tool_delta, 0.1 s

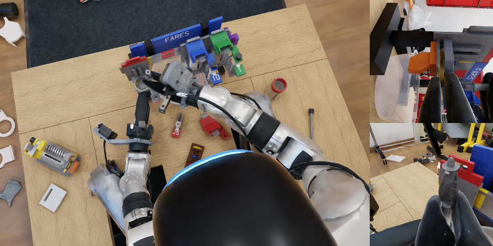R -80 597 238, -88 23 40, 42 2 91, 10. L -103 670 211, 7 -3 100, -1 -100 -2, 5. Camera 942, 0 97 22, 100 0 0

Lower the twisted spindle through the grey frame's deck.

R500500500500500500490 L500500499500505500495
